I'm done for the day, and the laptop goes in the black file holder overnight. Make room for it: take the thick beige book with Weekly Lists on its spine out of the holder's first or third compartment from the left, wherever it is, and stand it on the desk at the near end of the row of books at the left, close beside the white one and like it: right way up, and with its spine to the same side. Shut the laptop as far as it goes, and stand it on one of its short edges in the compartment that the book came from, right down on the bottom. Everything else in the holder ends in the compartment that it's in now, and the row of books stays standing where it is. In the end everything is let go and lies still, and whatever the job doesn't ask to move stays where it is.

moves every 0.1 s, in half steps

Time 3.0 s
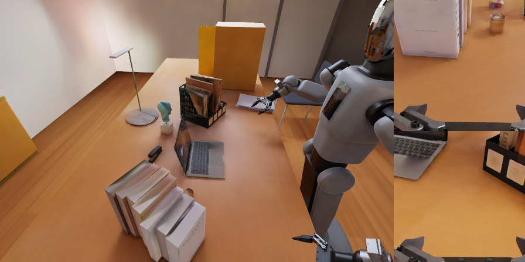C536 R599682548424561479475501597103e725646507 L573676319427556539548501588102e705648330

R492500499500502502500 L488496514502500500495
R483500497501506504500 L476492528504502497495
R472500492501510508495 L456484555504504497486e477498469
R466498489502512510495 L442478570506504497488e466500463
R455496487502516514492 L433474589507506495479
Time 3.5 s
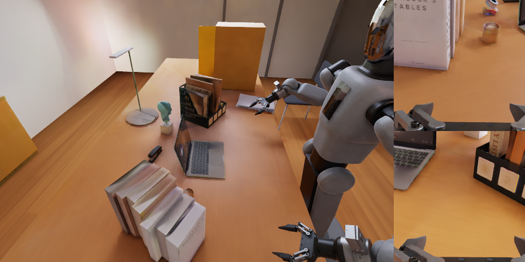C536 R593682547419557487483498599098e723651501 L563673330429557542549496587086e698647322

R447496486502518516495 L426472594509506495484
R438496481501520518491e484526452 L423468601510506496477
R434494482503522520494e484522452 L434488595506506489484e426382362
R436496476503522520491 L432486598507508491477e396410393
R434496476501522520494 L427484592505506493484
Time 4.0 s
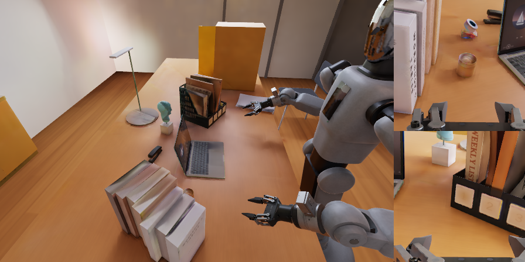C536 R578681545410543507505493600086e718659487 L542665355434556550552485584053e678628295

R430494478501522522490e476522461 L423484589507504493476
R430494480503522522493e482514474 L420482587509506493483e361444455
R436500476503520518491 L415482582509504493478e354424462
R434500478501522518494 L410486575507502493485
R432498480501522520491e460522474 L410490575505504493488
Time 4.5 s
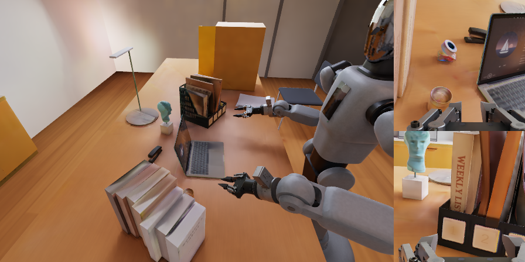C536 R561680542408526529528492596073e709665476 L521660379440555558554475580021e643618288

R432500478501522520493e462520490 L405488577507504493494
R434504476501520518491 L401482580511504494494e372498538
R432502478501520518494 L400486570509502493500e379482541
R439504483501520518492e447522496 L397490567507502493494
R443504485500518516495e453518513 L397492567507502493500
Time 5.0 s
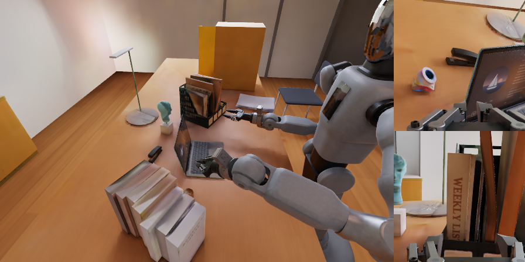C536 R545679539413509548548497588061e696670473 L497655401446553565556465575012e612620301

R450508488502514512493 L397492565509502493500
R454504491502514512500 L394494563509502493500
R458508500499510508495e458512527 L392494561507500493500
R456508501499506504500e462510544 L392494561507500493500
R454504515 L407502563507502493490
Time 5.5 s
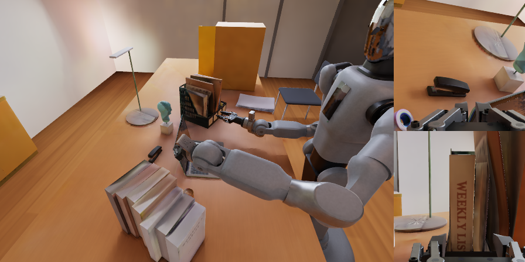C536 R535680539418502557557500582054e685674478 L472652421452550572557455569008e587616322

R448506516 L420514559507500493490
R453506525e462504558 L449534563503498495500
R460506526e469500572 L470546569e469492563
R467504519 L490548566e479494546
R472504514 L498542555
